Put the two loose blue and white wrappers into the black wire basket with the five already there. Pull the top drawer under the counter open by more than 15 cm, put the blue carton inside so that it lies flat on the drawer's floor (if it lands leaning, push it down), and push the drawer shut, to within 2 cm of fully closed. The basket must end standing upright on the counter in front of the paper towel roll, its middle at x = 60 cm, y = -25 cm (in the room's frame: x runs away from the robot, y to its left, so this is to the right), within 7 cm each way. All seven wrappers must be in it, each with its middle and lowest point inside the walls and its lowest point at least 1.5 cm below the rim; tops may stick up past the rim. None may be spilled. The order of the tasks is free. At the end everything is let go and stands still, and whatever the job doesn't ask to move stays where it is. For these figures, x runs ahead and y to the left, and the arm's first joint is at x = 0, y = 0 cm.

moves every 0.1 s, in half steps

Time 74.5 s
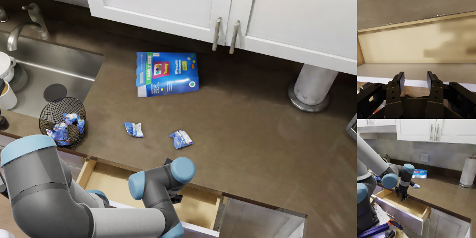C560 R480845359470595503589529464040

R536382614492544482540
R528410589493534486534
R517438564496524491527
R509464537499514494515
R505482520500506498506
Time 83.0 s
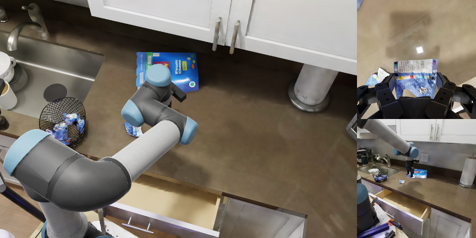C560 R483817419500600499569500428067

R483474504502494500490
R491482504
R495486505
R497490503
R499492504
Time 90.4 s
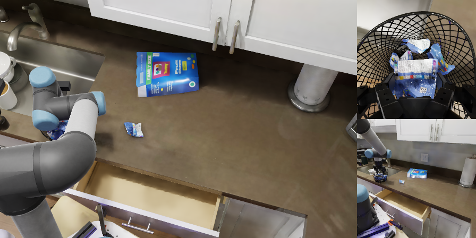C560 R392829427500600501600500500067

R499546496
R499536496498500500514
R499524496498500500514
R499516496498500500514
R499512496498500500514
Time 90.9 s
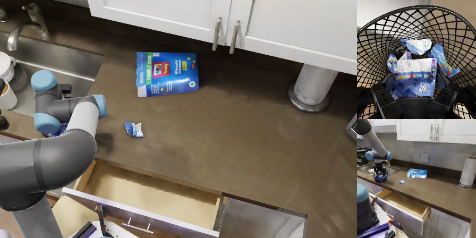C560 R392833427500600501600500500078

R499510496498500500506
R499510496
R499506496
R499504498
hold
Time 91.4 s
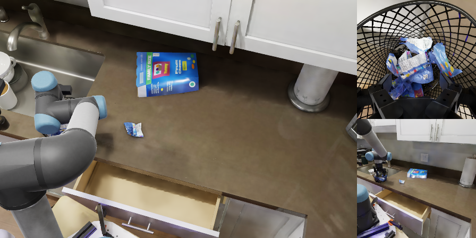C560 R392835426500600500600500500081

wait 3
R502452500
R504408501
R534378504
R564360507
R597358509500498500500
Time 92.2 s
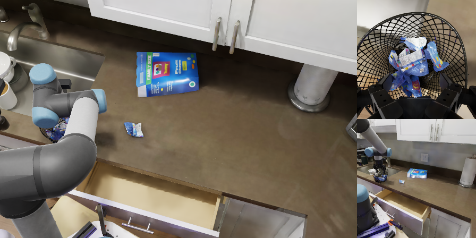C560 R395823426500600499600500500081

R619360510
R599394509
R605396509502496500500
R609394510
R586416509
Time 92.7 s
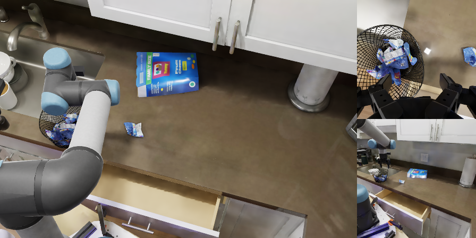C560 R410807427500600499600500501081

R564436507
R538458503
R522474503
R512484503
R506488501
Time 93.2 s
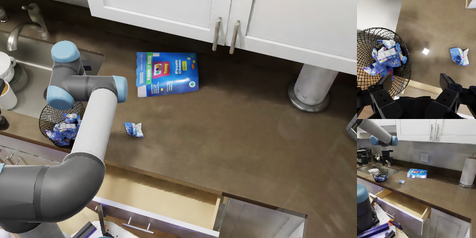C560 R417801428500600500600500502081

R501494502
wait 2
R496504499
R496504499
R496504499
R498504500
R498504500
R498504500
R499504498
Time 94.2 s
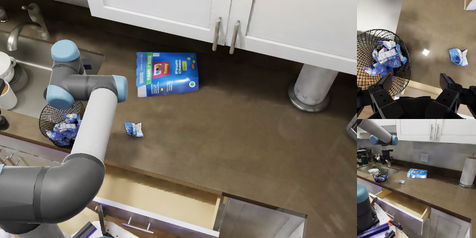C560 R417800428500600501600500502081

R500504498
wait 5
R517514506500498500500
R561552519500492500500
R622602530500482500500
R682650532500474500500
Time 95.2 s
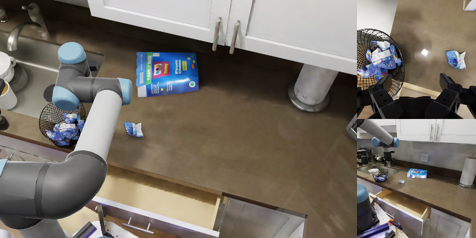C560 R423806430500600500600500505081

R659630524500478500500
R681646511500474500500
R674642497500476500500
R653622490500478500500
R611590490500484500500
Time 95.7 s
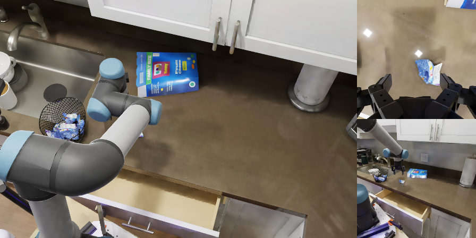C560 R449827432500600500598500518081

R570556490500490500500
R538530495
R519514496
R509506498
R504502499
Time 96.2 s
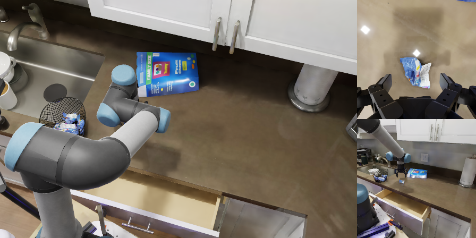C560 R455832431500600500598500521081

hold
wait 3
R500510500
R500522500
R500534500
R500530500
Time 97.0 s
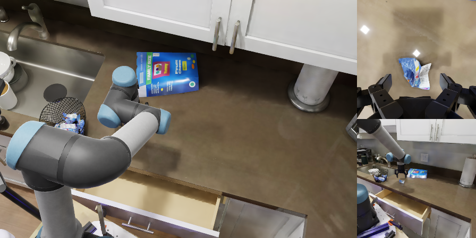C560 R456834431500600500598500521081

R500536498
R499538498
R499542498
R500534498
R500536500500500500495
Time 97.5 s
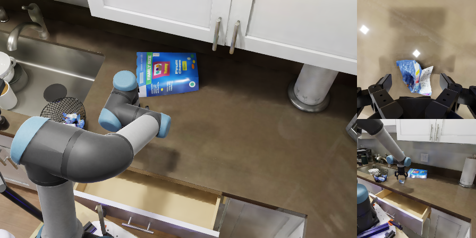C560 R456840430500600500598500521081

R500538500500500500495
R500532500500500500495
R500524500
R500516500
R500508500500500500462
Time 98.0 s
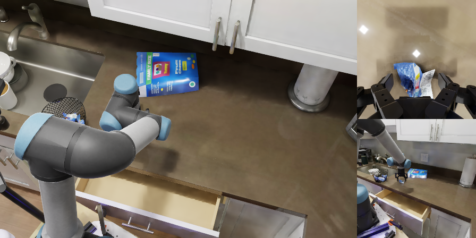C560 R456844430500600500598500521076

R500504500500500500462
R500502500500500500462
hold
R500500500500500500476
R500500500500500500482
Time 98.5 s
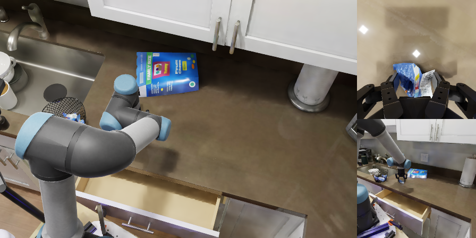C560 R456845430500600500598500521055

R500500500500500500483
R498500500500500500483
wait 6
R500498500
R500496500
R500490500
R500486500
R492444500
R485404501500502498490
R459378500500508498490
R435362499500514498490
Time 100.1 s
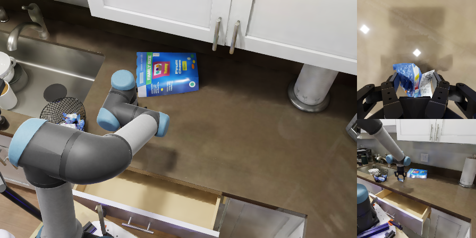C560 R454839430500600499598501521055

R410360497502518499490
R396360497502520500490
R388362496502522500490
R382364496502522500490
R410394497502518500490
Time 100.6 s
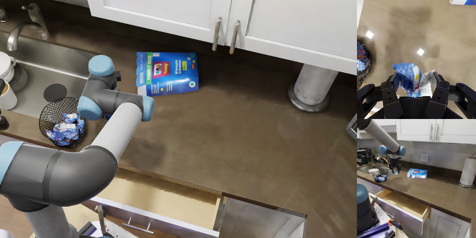C560 R438817429500600499600500510055

R436424499502512499490
R465454500502508499490
R483472502
R493482502
R497486503
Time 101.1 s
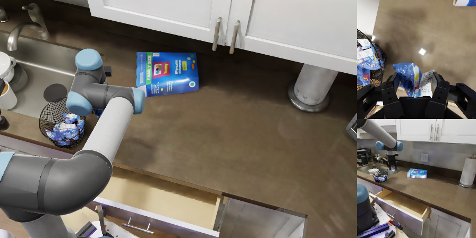C560 R432811428500600499600500505055

R499490504
R501494502
hold
hold
hold
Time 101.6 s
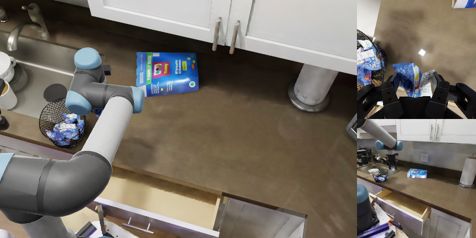C560 R432809429500600500600500505055

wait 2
R496502501
R477502501500508502490
R452502503500516502490
R421502504500526502490
R390504502498536500490
R367504499498544500490
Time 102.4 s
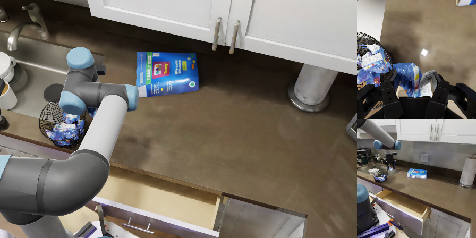C560 R424809429500600501600500496054

R349506494498548500490
R342506489498550500490
R343506485500550500490
R354506481500546500490
R375506480500540500490
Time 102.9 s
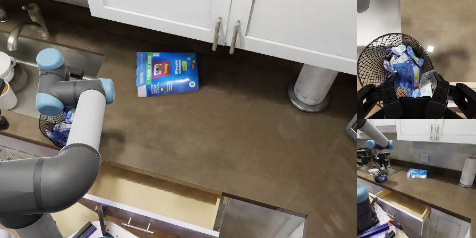C560 R402809428500600501596500471054

R405506483498530500490
R437504489498520501490
R461504493498512501490
R479504495498506500490
R488504497
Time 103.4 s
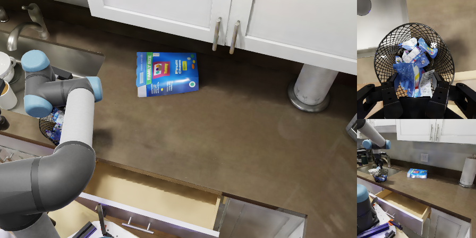C560 R393809427500600500592500461054

R492506498
R494506499
R496506499
R499504498
hold
